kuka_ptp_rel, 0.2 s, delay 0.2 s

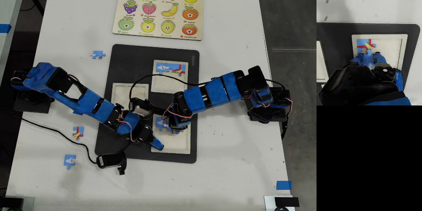R joints -16 31 -18 77 75, -88 -79 29, 1 -1 -100, -100 -1 -1, 26. L joints 22 54 -17 -6 4, -152 -41 28, -33 -80 -50, 19 46 -87, 2. Camera -266 -31 681, 33 1 -94, 7 -100 2

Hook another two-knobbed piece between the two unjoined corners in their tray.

R: PTP_REL {A1 0.03, A2 0.45, A3 -0.14, A4 -0.22, A5 0.03}
R: GRIP(20.3)
L: PTP_REL {A1 0.08, A2 -0.24, A3 -0.03, A4 0.22, A5 0.18}
L: GRIP(1.4)
